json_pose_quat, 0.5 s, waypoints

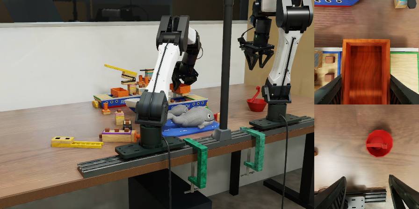R 207 -346 205, 19 -8 -98, 3 -100 9, 57. L 429 -117 101, 50 -4 -87, -1 -100 4, 52. Camera -784 651 379, 86 -46 -24, -47 -88 0
{"right": {"position": [0.207, -0.346, 0.205], "rotation": [0.042, 0.995, 0.021, 0.093], "gripper": 0.057}, "left": {"position": [0.429, -0.117, 0.101], "rotation": [0.021, 0.966, 0.001, 0.258], "gripper": 0.052}}

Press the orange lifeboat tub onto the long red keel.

{"right": {"position": [0.207, -0.346, 0.204], "rotation": [0.041, 0.995, 0.021, 0.091], "gripper": 0.056}, "left": {"position": [0.424, -0.114, 0.088], "rotation": [0.004, 0.967, -0.001, 0.253], "gripper": 0.041}}
